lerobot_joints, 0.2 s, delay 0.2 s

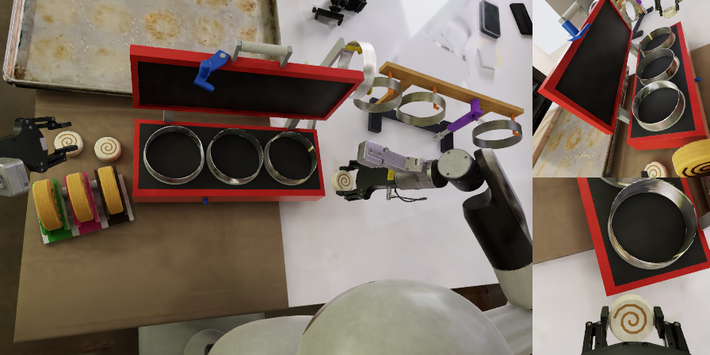R joints 98 83 -85 -114 37 45 68, 373 -242 133, 21 45 -87, 95 -29 8, 54. L joints 18 84 -29 -91 -42 -13 -67, 438 339 211, 49 -74 -47, -80 -17 -57, 34. Camera 153 203 864, 29 -31 -91, -11 -95 29
{"right_j1.pos": 97.8, "right_j2.pos": 82.8, "right_j3.pos": -84.9, "right_j4.pos": -114.0, "right_j5.pos": 37.2, "right_j6.pos": 45.0, "right_j7.pos": 68.2, "right_grip.pos": 77, "left_j1.pos": 17.5, "left_j2.pos": 83.7, "left_j3.pos": -28.7, "left_j4.pos": -91.1, "left_j5.pos": -41.9, "left_j6.pos": -13.3, "left_j7.pos": -67.0, "left_grip.pos": 49}

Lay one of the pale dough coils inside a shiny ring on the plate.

{"right_j1.pos": 104.5, "right_j2.pos": 74.2, "right_j3.pos": -87.8, "right_j4.pos": -112.0, "right_j5.pos": 37.3, "right_j6.pos": 47.8, "right_j7.pos": 68.1, "right_grip.pos": 70, "left_j1.pos": 17.5, "left_j2.pos": 83.7, "left_j3.pos": -28.7, "left_j4.pos": -91.1, "left_j5.pos": -41.9, "left_j6.pos": -13.3, "left_j7.pos": -67.0, "left_grip.pos": 48}
